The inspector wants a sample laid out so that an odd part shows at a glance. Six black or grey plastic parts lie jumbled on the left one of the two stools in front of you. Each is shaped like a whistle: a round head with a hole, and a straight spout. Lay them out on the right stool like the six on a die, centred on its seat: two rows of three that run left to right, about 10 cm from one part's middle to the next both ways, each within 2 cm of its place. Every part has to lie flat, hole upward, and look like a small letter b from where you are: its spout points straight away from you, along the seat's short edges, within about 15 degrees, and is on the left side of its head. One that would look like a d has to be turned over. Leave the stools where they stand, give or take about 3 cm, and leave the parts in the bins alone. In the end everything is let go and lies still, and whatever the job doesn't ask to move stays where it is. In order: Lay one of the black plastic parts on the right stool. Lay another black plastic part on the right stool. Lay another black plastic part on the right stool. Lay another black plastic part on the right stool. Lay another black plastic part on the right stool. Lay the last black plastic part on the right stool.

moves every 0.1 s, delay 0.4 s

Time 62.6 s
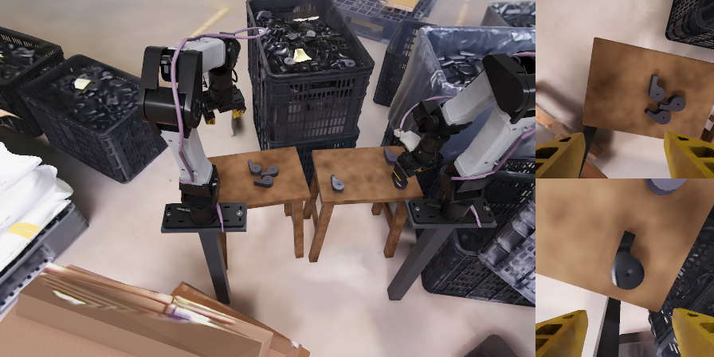C550 R605716431496599516590497543061 L467677450496598520592496539056

L520538498496491496500
L521538498495491496500
L521538498495491496500
L521538498495491496500
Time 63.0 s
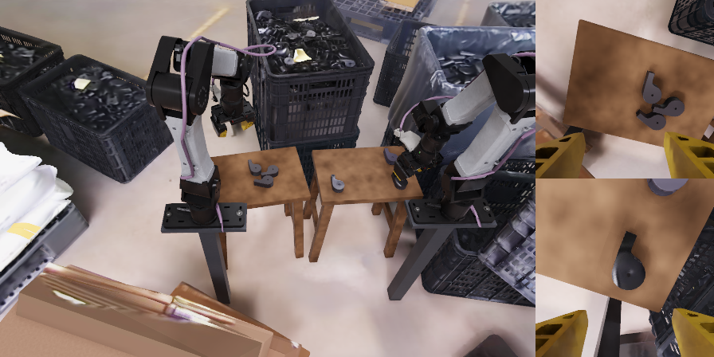C550 R604715431495599516590497543061 L473689450496599515589497545056

L515526497496493497500
L513524496496493498500
L511522496496493498500
L511524495495494498500
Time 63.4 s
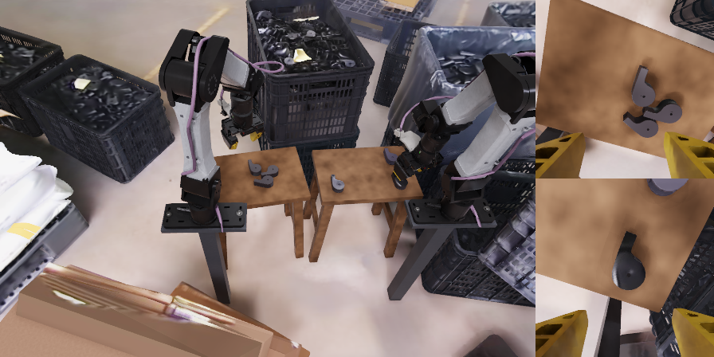C550 R604715431495599516590498542061 L480701450498599510586497551056

L508518494496495499500
L505514496497496499500
L504513496498497499500
L502515494497498500500
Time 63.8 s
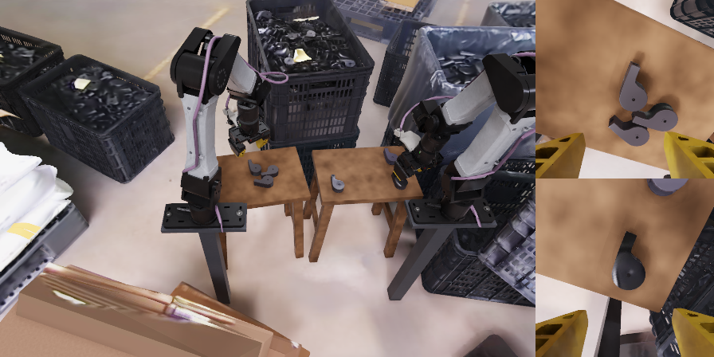C550 R604715431495599516590498542061 L484709450500600507583496555056

L501515493496498500500
L501514492496498500500
L500513491496498500500
L500513491496498501500
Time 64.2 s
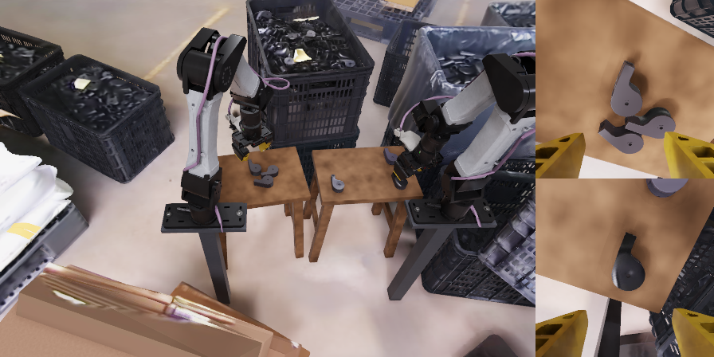C550 R604715431495599516590497542061 L486713451501600507582495558056

L500512490495498501500
L499509491495499501500
L499506491496499501500
L499503493497499501500
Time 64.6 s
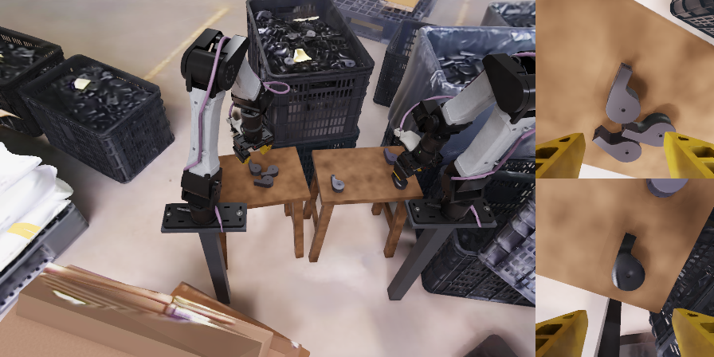C550 R604715431495599516591497542061 L487717451502600506581495558056

L499503493497499501500
L498503492496499501500
L498503491496499501500
L498503492496499501500
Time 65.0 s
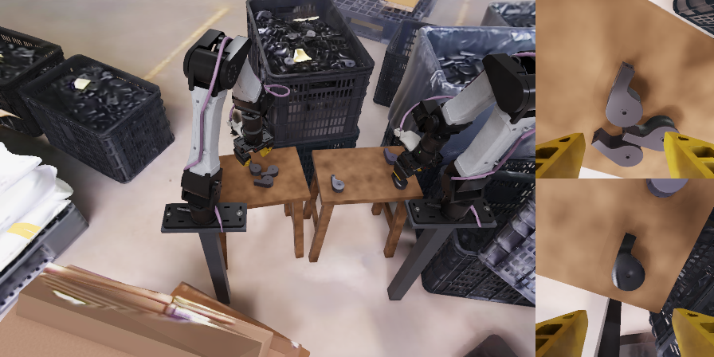C550 R604715431495599516591497542061 L487718451502600505581495559056

L498502492497499501500
L498502494
L498501495
L498501496
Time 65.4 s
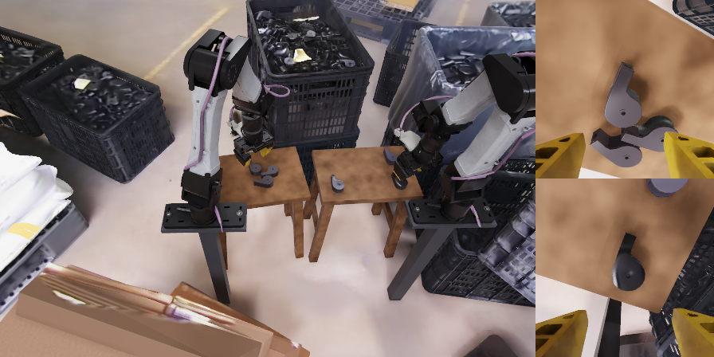C550 R604715431495599516591497542061 L487719450502600505580495559056

L499501497
hold
hold
hold
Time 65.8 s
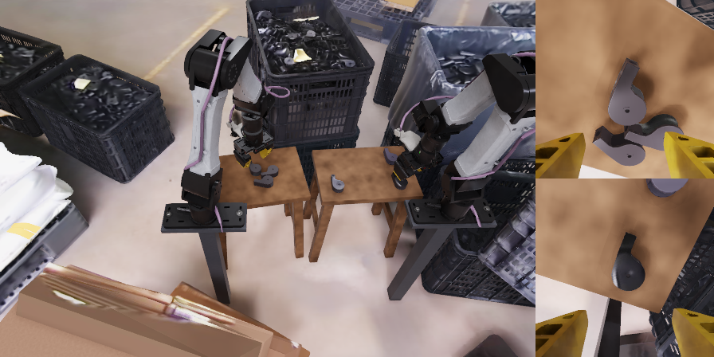C550 R604715431495599516591497542061 L487719449501600503580497560056

L502508503500496500500
L503516505500492500500
L504521506500489500500
L505518510503488499500
L507513515505489498500
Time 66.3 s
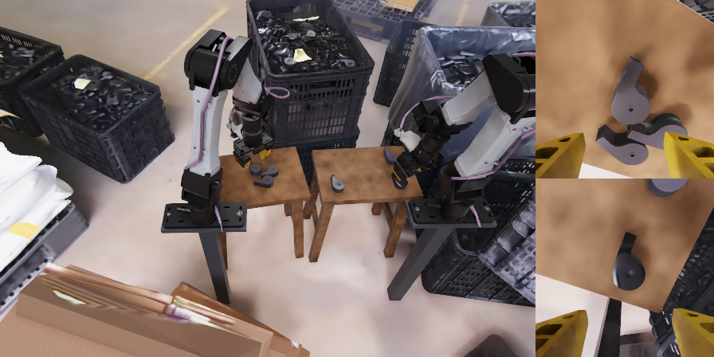C550 R604715431495599516591497542061 L487719448501600502580498560056

L507506516506493498500
L506505514505496498500
L505506513505498498500
L505509513505498498500
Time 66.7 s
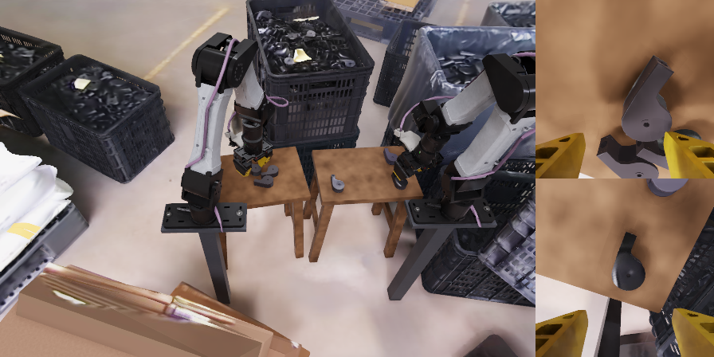C550 R604715431495599516591497542061 L486726446499600498574502567056

L504510513505499498500
L504513512504499499500
L504516512504499499500
L504515512504499499500
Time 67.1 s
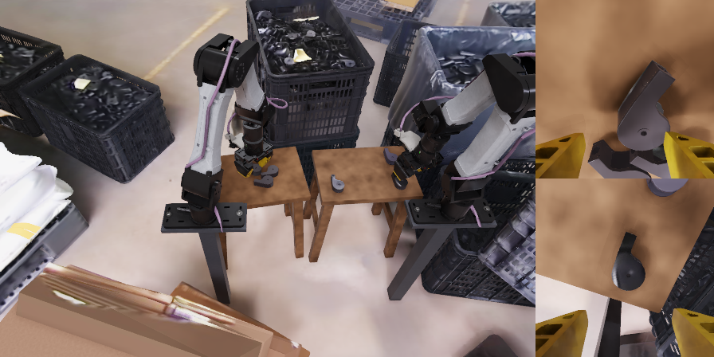C550 R604715431495599516591497542061 L487727446499600498571502570056

L503515512505499499500
L502515511505499499500
L501515509504499500500
L496511502
